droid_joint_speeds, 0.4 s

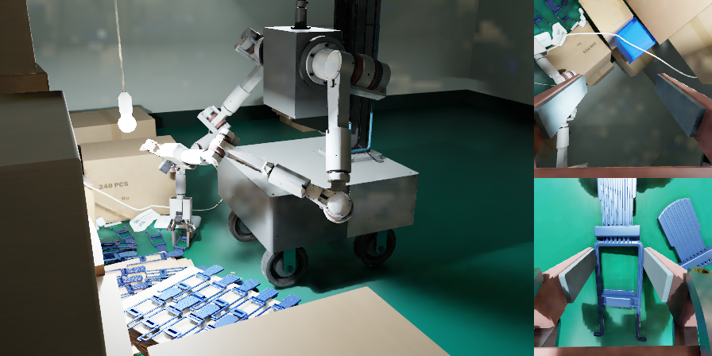R joints 124 -67 -144 -69 45 70 -26, 455 -235 21, 8 13 -99, 86 -51 0, 53. L joints -105 -62 124 -116 -75 40 -98, 594 86 508, 33 -92 -20, 74 13 66, 74. Torso joints 43. Base. Head -4 58. Camera 846 1594 975, -36 -87 -34, -92 39 0

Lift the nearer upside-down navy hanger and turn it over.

[-0.02, 0.12, 0.05, -0.24, 0.02, 0.15, 0.06, 0.45, 0.00, 0.00, 0.00, 0.00, 0.00, 0.00, 0.00, 0.04, 0.000, 0.000, 0.000, 0.000, 0.00, 0.00]
